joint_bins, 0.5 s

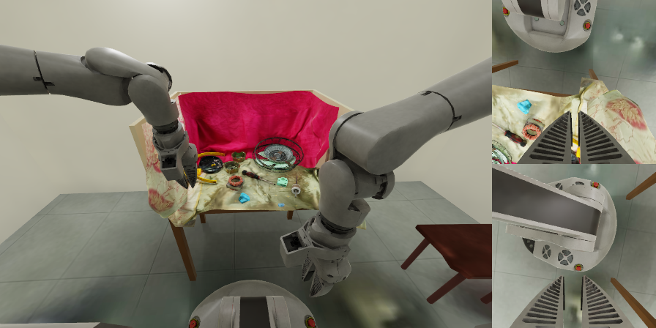R joints 44 -46 -121 -151 89 -69 -3, 100 -139 106, 0 0 -100, 98 18 0, 28. L joints -51 63 121 -119 12 -24 -70, 360 215 225, 28 1 -96, -17 99 -3, 10. Base. Camera -118 25 614, 84 0 -54, -1 -100 0

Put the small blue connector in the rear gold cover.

128 128 128 128 128 128 128 60 128 128 128 128 128 128 128 23 147 128 128
